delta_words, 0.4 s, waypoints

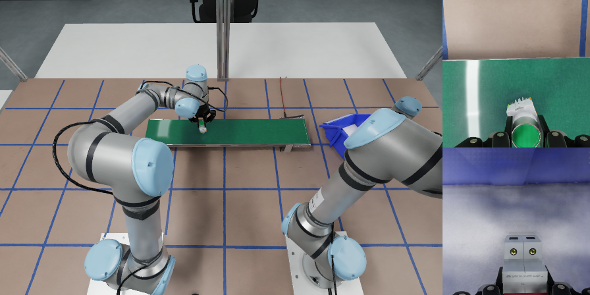R 656 956 579, 0 100 1, 37 1 -93, 37. L -92 908 692, 0 100 -1, 100 0 0, 28. Camera 956, 0 85 53, 100 0 0

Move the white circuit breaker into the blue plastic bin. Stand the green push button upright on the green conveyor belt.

R down 1 tipaway 0 open 19 L near 1 tipaway 0 open 19
